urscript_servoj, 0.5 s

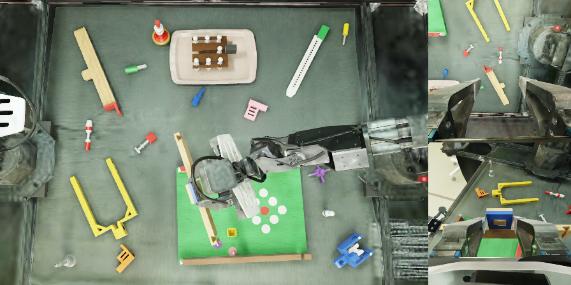R joints 5 -1 27 46 16 -54, -87 18 193, -27 76 -60, 94 34 1, 38. L joints -2 -32 9 0 111 87, 1 295 337, 0 -1 -100, -2 100 -1, 51. Camera -116 -4 858, 18 -2 -98, 0 -100 2
servoj([0.0793, -0.0198, 0.4649, 0.7977, 0.2804, -0.9382]) # right
rq_move(64) # right
servoj([-0.0316, -0.5587, 0.1605, -0.0024, 1.9409, 1.5200]) # left
rq_move(0) # left

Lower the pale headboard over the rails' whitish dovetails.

servoj([0.3469, 0.1491, 0.4735, 0.9396, -0.2838, -0.8174]) # right
rq_move(255) # right
